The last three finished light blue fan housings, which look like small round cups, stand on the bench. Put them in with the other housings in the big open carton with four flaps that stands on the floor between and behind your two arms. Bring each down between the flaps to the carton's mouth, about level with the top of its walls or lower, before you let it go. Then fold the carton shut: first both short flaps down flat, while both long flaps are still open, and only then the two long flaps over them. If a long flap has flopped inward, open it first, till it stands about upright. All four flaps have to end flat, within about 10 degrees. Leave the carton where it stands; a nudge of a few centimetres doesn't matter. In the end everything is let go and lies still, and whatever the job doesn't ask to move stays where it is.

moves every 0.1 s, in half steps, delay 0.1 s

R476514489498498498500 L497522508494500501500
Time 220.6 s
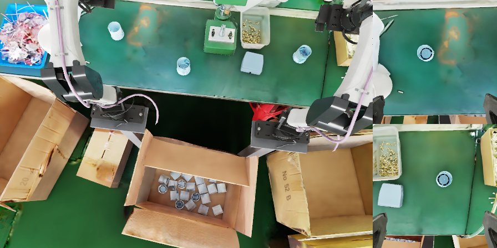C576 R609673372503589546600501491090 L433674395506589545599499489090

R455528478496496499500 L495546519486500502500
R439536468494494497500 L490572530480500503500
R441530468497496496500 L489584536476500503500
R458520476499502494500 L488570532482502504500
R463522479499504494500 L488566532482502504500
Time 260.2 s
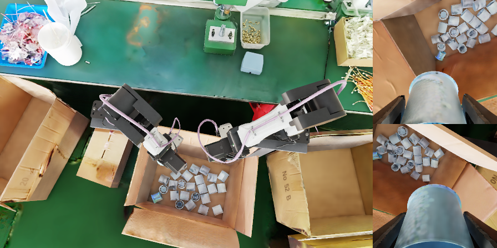C576 R541758285503600498595498532051 L477775286500600500581500442051

R487564449501496508490 L496562486502504500490
R481562450501498510490 L495560491
R479564448501496510490 L493564493
R477566451499496510490 L491566495502502500490
R482564458499496510490 L491564495502504502490
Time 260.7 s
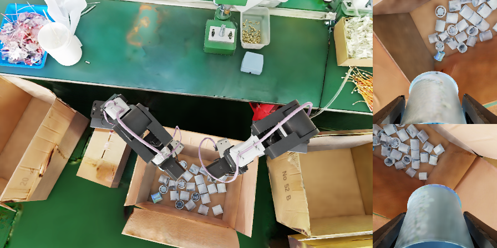C576 R542771275504600499593497538051 L478786281501600500580499439051

R487568463501498508490 L492566499
R489572465501496508490 L492568501
R490570469501496508490 L488566504504502501490
R490572475501498508490 L485568508
R493574479501498506490 L485570510504504501490
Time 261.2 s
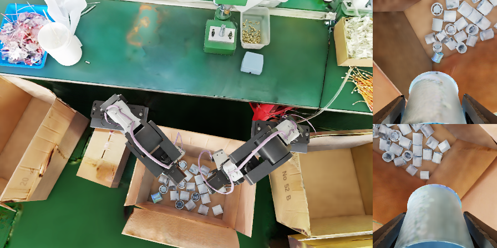C576 R540787267503600499591498542051 L479797277501600499578499438051

R493574481501498506490 L488570512
R498578484503496506490 L486572516
R500580488503496506490 L484574516504504501490
R501580492503496504490 L484572516505504503490
R504580497 L482574519506504503490
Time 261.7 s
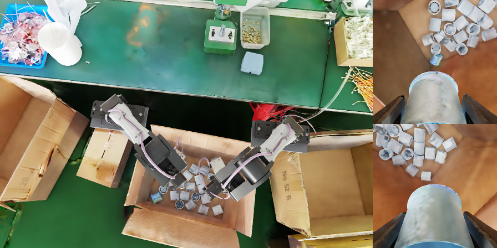C576 R540803262502600498590499544051 L480809275502600498577498437051

R504580499503498504490 L482574519506504503490
R506578499 L481572521506504503490
R508556503 L477556525506504503490
R507546505505498503490 L476548530506504503490
R507538505 L476544530506504503490
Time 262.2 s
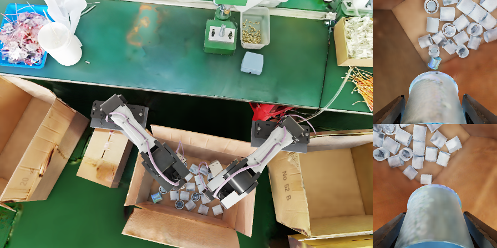C576 R539819260501600497589500546051 L480820273502600498577497436051

R507542507 L478546527507504505490
R512536512506498501490 L476544530509504505490
R514530514506498499490 L474538532509504505490
R512524516506498499490 L472534534509504505490
R512520514506498499490 L471532538509504505490
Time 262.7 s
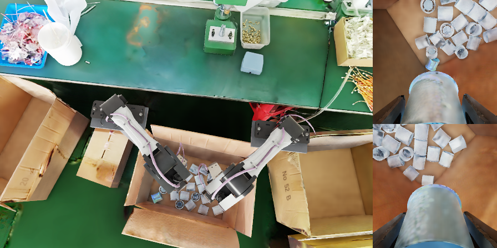C576 R539826258500600496589502546051 L481825272503600497576496436051

R514518514506498499490 L471530538509504505490
R516518516506498499490 L473530536509504505490
R516520516508498499490 L472530534509504505490
R516516516508498499490 L472528534509504505490
R514508516508498499490 L471524538509504505490
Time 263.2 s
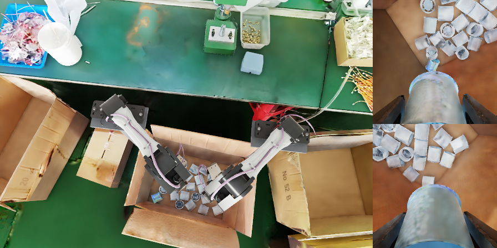C576 R539830258500600496588502547051 L481827272503600497576496435051

R515502518508498499490 L469520541509504507490
R517502520508500499490 L469520541509504507490
R517502520508500499490 L471520540509504507490
R515502520508500499490 L471520540509504507490
R513502518506500499490 L474516534509502505490
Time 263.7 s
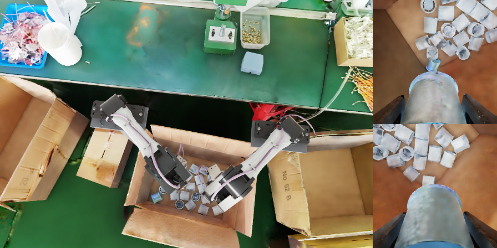C576 R539830257500600496588502547051 L480828272502600498576497435051

R511502519506500499490 L485508520
R508502515 L493500509
R501500508 L499500506
hold
hold
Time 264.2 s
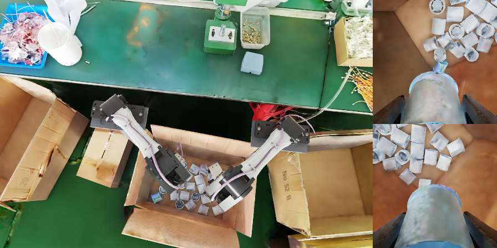C576 R540831260500600499588501547051 L478830275500600500575500434051

hold
hold
hold
hold
hold
R500500498500500500539 L500500500498500500538
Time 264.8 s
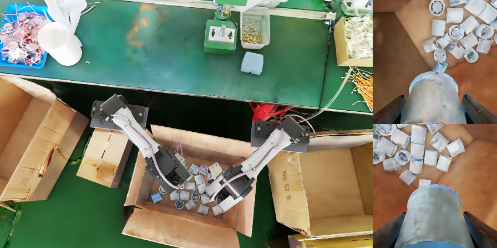C576 R540831260500600499588501547051 L478830276501600501575500434051

R500502500500500500539 L500500498498500500538
R502472498500496500522 L500500498498500502529
R504442497500494498495
R501442494
R489418479496492501489 L496470499501504504492
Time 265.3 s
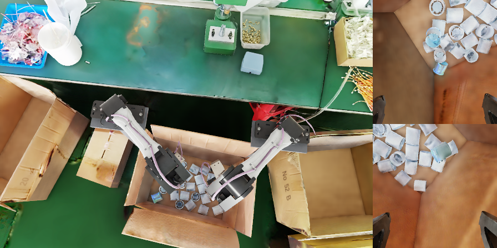C576 R543827262502600501588498548083 L478830276501600501575500434088

R488400473494488501489 L494440499501506506492
R499378476496484499484 L492400501501510508483
R507372479495482495490 L499372490499512508487
R516376473497480492483 L500364486497514508480
R531380475497478490487 L491366495498516512487
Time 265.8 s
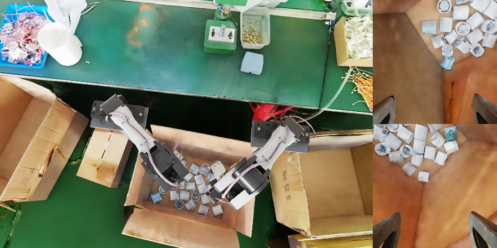C576 R541807259500600499585500553061 L476816278497600502572504430066

R550380469498474488478 L470374514501518518479
R562380465498470486484 L454378529505520522485
R575382457498466484474 L439380537505522523476
R582382454498464482481 L433380540504524526484
R597392456497466480479 L425384541504526526476
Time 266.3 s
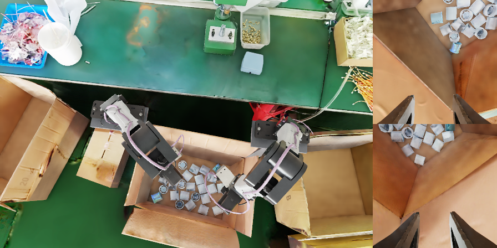C576 R550783251503600497573500568023 L470792280489599503563509423030

R608398461499468478488 L419386544504528528484
R608430475501478480490 L415408540504524528481
R601458484501488482500 L409428541504520528489
R591478489502498484500 L405444542506516529500
R562486495502504486500 L429460530505510522500
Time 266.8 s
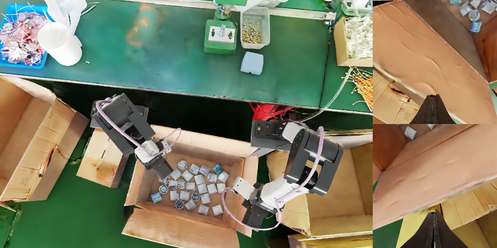C576 R568769243511599497558496582000 L457774288477597506549517414000

R551506489499506490500 L432482522503504520500
R544526484497506492500 L428502516502500518500
R544538484495506493500 L426512516502498516500
R535560487495504493500 L445534508502494512500
R518572485493506495500 L465552495497490506500
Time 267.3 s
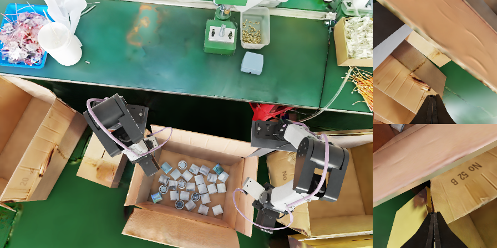C576 R578773244516599500557491581000 L442773294466593513540526412000

R507556481492504497500 L484544486494490501500
R479536481492504497500 L497548480492492497500
R453520480490502499500 L509554475492492497500
R428512488492500501500 L531550474493494495500
R415508496495498505500 L552534470493494493500
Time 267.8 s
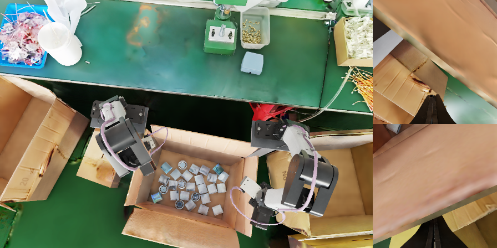C576 R575783245516599499560491579000 L439784296464592514541529413000

R419504501495494507500 L569518462488496490500
R420508507499492508500 L580514469492500485500
R421516515503490510500 L582514480495502480500
R415520516503490510500 L583512488499504480500
R437514513503492508500 L562508497502504484500
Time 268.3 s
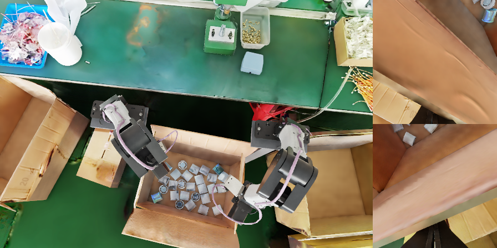C576 R558785245512599496562496578000 L453789288472596505546518413000

R439524511503492508500 L564518495501504482500
R437534511503492510500 L568526493499504478500
R427546512503492510500 L581536489496502472500
R439534509501494510500 L571528486497502476500
R440542502500494512500 L568534482494502475500
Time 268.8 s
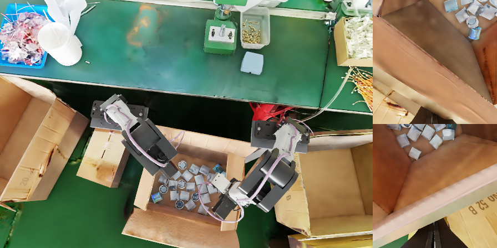C576 R546791249508600499562496579000 L464793287482598504547512413000

R441552498500494512500 L566542481494502475500
R435568499500494512500 L568554482494500473500
R445550498497496510500 L559540486495500477500
R449552497497496510500 L558546482493500479500
R457558494497496508500 L556554482494500483500
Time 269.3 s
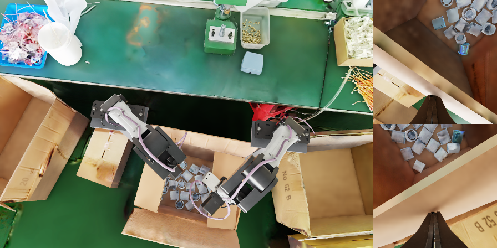C576 R537801251504600501561497579000 L472802285493600503547506412000

R459568494497496506500 L556564482496500486500
R469546496497496505500 L542542486496500488500
R475536495497496505500 L533532489497500490500
R479532491497496505500 L527528490497500492500
R479538491497498505500 L520534495
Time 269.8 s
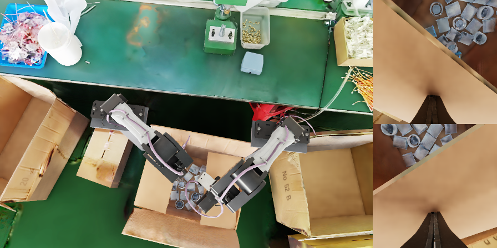C576 R533811252502600500560498580000 L479812283498600500547501412000

R483536496 L520532497
R486528498 L518522496
R487524496 L518516496
R487522494 L516516496
R489522495 L514516498
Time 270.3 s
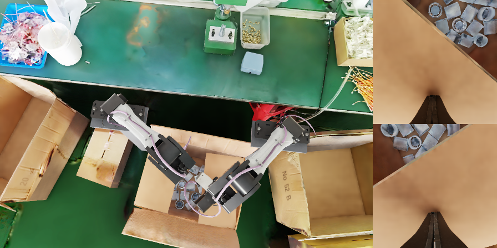C576 R532817251502600500560499580000 L480818282498600500547501412000

R489522495 L514518500
R489522495 L512516500
R489516495 L514512498
R492510497 L512506498
R492506497 L512502498
